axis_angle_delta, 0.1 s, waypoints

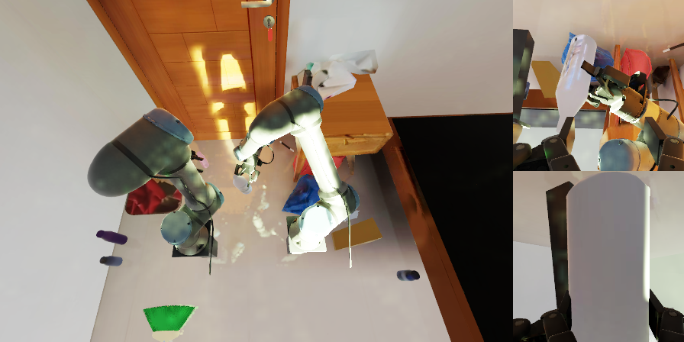R 293 33 336, -85 37 -37, -44 -89 12, 61. L 339 227 483, 4 -81 -58, 100 7 -2, 64. Camera -196 -46 1429, 46 0 -89, -4 -100 -2

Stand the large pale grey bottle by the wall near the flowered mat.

right position: 4.9 4.7 -6.1; rotation: 0.80 0.52 -0.31 14.2; gripper: 2.2
left position: 0.2 -5.7 -2.3; rotation: -0.15 -0.29 -0.95 3.8; gripper: 6.4
